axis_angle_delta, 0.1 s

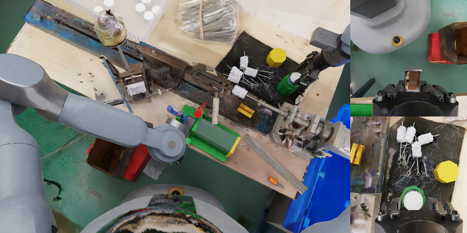R 538 -390 118, 5 16 -99, 95 -30 0, 55. L 254 18 47, 5 -2 -100, 46 89 0, 25. Camera 116 -6 1044, 27 2 -96, 7 -100 0

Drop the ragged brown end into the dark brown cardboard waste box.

right position: -0.1 -0.1 0.2; rotation: 0.85 -0.17 -0.50 0.2; gripper: 5.6
left position: -0.2 0.1 0.2; rotation: -0.57 0.17 -0.81 0.2; gripper: 1.4
